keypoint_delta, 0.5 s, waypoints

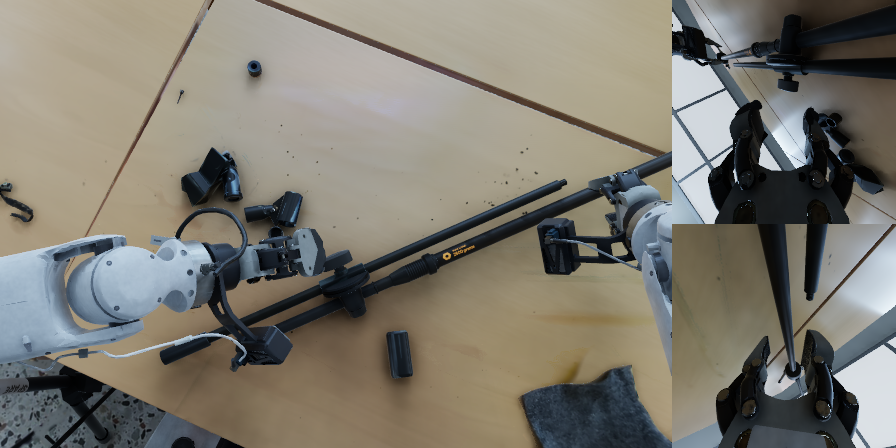R 374 800 219, 5 87 49, -27 -47 84, 46. L -44 783 137, 75 61 23, -63 78 -1, 53. Camera 876, 0 98 22, 100 0 0

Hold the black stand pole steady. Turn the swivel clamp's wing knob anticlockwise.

R497506511513496499505506491 L508510504498501500496512489
